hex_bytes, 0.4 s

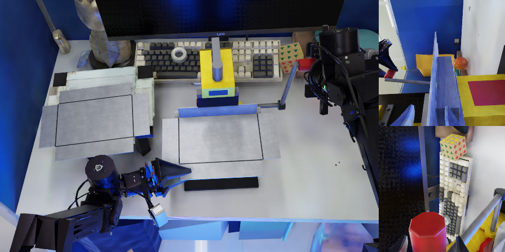R 212 693 562, -2 64 77, 2 77 -64, 40. L -64 858 397, 99 0 15, 0 100 1, 26. Camera 1011, -6 85 52, 100 7 0

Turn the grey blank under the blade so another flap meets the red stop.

8007FD7FC7F37FE8018B6800800800800800800FFF
